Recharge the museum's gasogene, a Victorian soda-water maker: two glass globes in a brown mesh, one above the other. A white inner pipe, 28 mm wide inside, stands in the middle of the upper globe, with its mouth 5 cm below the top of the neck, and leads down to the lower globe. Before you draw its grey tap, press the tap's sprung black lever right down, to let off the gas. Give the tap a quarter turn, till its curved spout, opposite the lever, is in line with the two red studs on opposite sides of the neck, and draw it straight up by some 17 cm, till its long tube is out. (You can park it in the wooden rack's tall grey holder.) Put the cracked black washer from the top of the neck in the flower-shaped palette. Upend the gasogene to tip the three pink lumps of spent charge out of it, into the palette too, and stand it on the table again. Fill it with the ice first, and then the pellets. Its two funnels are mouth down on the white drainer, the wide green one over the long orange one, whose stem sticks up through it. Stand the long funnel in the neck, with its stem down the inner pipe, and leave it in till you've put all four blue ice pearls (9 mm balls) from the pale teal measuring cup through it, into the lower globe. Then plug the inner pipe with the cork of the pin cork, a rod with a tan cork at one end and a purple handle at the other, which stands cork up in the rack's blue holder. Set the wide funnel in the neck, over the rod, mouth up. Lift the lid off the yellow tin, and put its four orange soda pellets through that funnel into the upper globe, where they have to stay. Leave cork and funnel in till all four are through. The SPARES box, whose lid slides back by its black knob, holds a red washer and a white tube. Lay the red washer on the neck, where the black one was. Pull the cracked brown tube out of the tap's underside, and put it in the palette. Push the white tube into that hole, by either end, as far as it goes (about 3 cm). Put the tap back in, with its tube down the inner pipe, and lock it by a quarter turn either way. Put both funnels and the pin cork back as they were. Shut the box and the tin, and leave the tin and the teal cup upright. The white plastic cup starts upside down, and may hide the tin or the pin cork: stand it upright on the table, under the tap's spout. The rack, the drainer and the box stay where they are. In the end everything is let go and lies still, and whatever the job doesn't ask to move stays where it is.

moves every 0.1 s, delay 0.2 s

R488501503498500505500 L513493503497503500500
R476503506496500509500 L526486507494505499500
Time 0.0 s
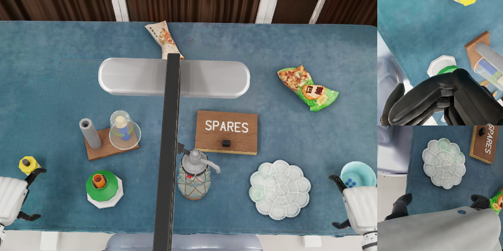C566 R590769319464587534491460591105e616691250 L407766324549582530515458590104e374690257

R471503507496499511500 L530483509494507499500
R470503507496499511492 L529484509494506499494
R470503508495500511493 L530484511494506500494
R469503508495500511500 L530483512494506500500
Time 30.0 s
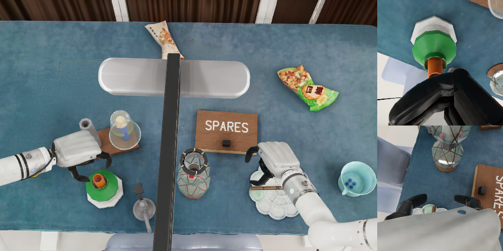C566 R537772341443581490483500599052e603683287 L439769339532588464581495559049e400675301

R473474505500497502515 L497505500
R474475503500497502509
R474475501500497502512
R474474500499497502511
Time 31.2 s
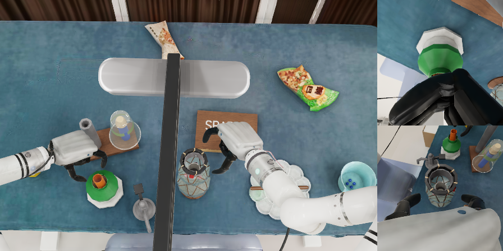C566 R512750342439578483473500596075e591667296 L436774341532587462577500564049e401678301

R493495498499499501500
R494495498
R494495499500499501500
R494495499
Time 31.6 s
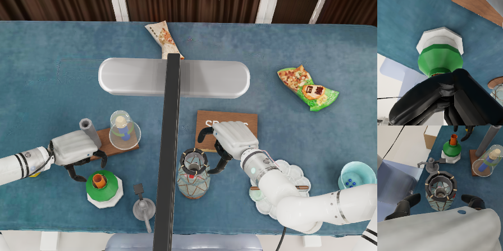C566 R509748342439577482472500596075e589665297 L436774341532587462577500564049e401678301

R495496499
R497497499
R499498499
hold
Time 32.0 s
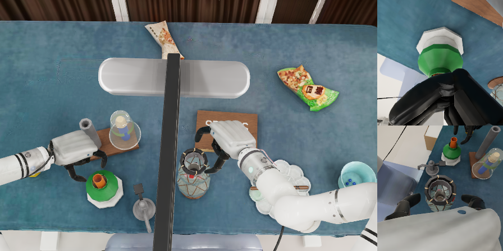C566 R508747342438577481472500596075e588665298 L436774341532587462577500564049e401678301

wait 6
R496505499500501500500
R492508499500503501500
R491510497499503501500
R494509498
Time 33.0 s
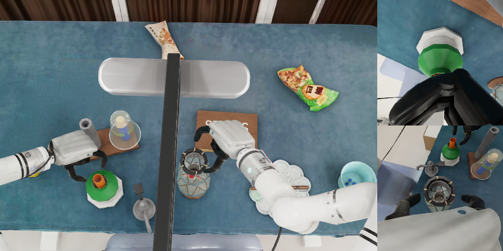C566 R507747342438576483473499596075e587666299 L436774341532587462577500564050e401678301

R495507498
R496506499
R497506499
R498506499
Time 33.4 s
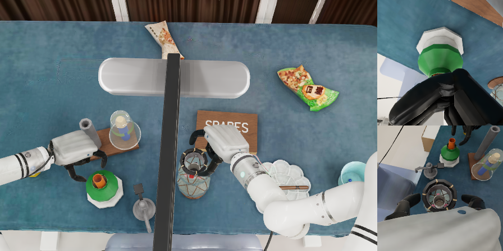C566 R504750341437576484474500597075e585670302 L436774341532587462577500564050e401678301

R498505499500500500485
R498504498500500500485
R499503498500500500479
R500502499500500500488
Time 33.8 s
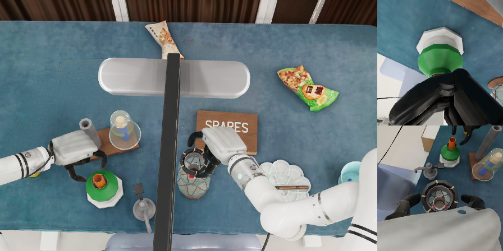C566 R503751340437576484475500597071e583672303 L436774341532587462577500564050e401678301

R500502499499500499491
R500502499499500499491
R501502499499500500491
R501502499
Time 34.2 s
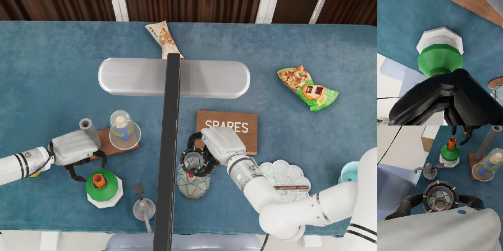C566 R502751340437576484475500597066e583673303 L436774341532587462577500564050e401678301

R500502499
hold
hold
hold
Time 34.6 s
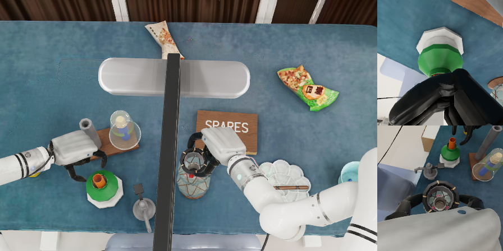C566 R503751340437576484475500597066e583672303 L436774341532587462577500564050e401678301

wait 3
R500498500
R500494500
R500488500
R499484500
R508485505498506500490
R517488511495511500490
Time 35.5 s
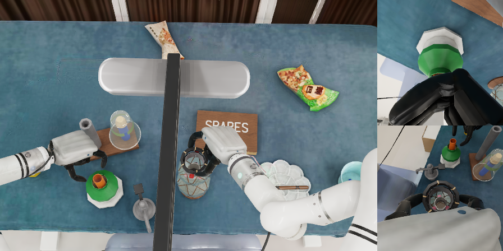C566 R503749340437576483475501597066e583669302 L436774341532587462577500564050e401678301

R526495516496512500490
R529502517497510500490
R532507518497511500490
R522504513498507500490
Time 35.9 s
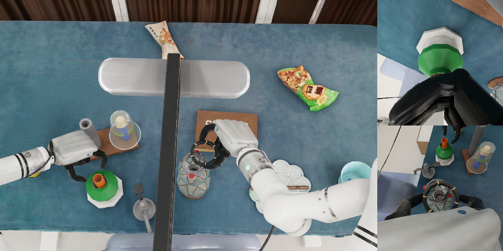C566 R510746344435575487488506599066e584663299 L436774341532587462577500564050e401678301

R520509511499507499490
R523515513499509499490
R528520514498510499490
R519513509499506500490
